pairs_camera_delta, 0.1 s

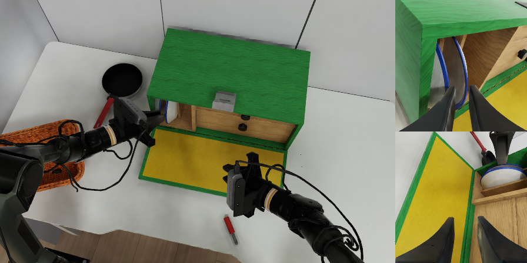R 76 104 859, -64 -30 70, 0 -92 -39, 24. L -108 -41 949, 78 -35 52, 61 56 -56, 14. Camera 990, 0 -42 -91

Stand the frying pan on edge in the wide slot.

R: position x=+0 y=+0 z=+0 rotation rx=-0.1 ry=+0.0 rz=-0.1 grip=-1 | L: position x=-38 y=+12 z=-7 rotation rx=-1.1 ry=-6.5 rz=-2.9 grip=+9
